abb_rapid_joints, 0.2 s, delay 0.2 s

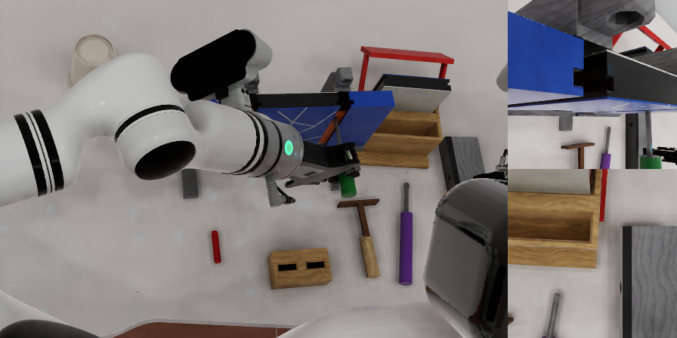R joints 41 68 32 89 75 -60 -136, 287 -294 61, 0 -1 -100, -1 -100 1, 52. L joints -37 -89 138 106 -59 -39 -73, 282 -50 177, 17 -69 -70, 3 -71 71, 17. Camera -2 201 860, 38 -20 -90, -8 -98 18
T_ROB_R: MoveAbsJ [40.8,68.1,32.2,88.7,75.2,-60.3,-135.8], vmax, fine, tool0;
T_ROB_R: g_MoveTo 51.5;
T_ROB_L: MoveAbsJ [-37.2,-89.3,137.7,106.0,-58.6,-39.1,-73.4], vmax, fine, tool0;
T_ROB_L: g_MoveTo 16.5;

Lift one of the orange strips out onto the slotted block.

T_ROB_R: MoveAbsJ [49.2,68.5,34.5,94.0,77.7,-67.8,-126.9], vmax, fine, tool0;
T_ROB_R: g_MoveTo 32.1;
T_ROB_L: MoveAbsJ [-38.6,-88.3,136.5,107.0,-59.9,-40.3,-74.4], vmax, fine, tool0;
T_ROB_L: g_MoveTo 0.0;
